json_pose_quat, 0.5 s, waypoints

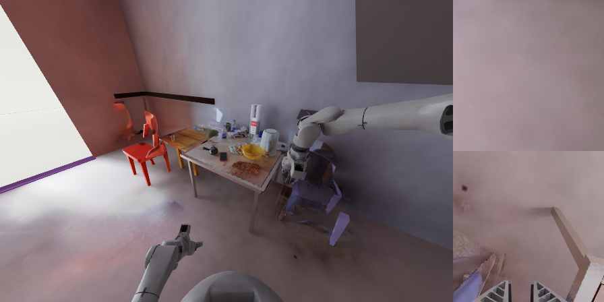R 563 -303 164, 19 -7 -98, 33 94 0, 14. L 430 234 -188, 50 1 -87, -2 -100 -2, 119. Base. Camera 41 25 660, 87 0 -50, 0 -100 0
{"right": {"position": [0.563, -0.303, 0.164], "rotation": [0.101, 0.166, 0.981, -0.016], "gripper": 0.014}, "left": {"position": [0.430, 0.234, -0.188], "rotation": [0.006, -0.967, 0.011, -0.256], "gripper": 0.119}, "base": [0.000, 0.000, 0.000]}

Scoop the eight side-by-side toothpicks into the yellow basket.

{"right": {"rotation": [0.102, 0.167, 0.981, -0.016], "gripper": 0.015}, "left": {"position": [0.429, 0.234, -0.188]}, "base": [0.025, 0.002, 0.019]}
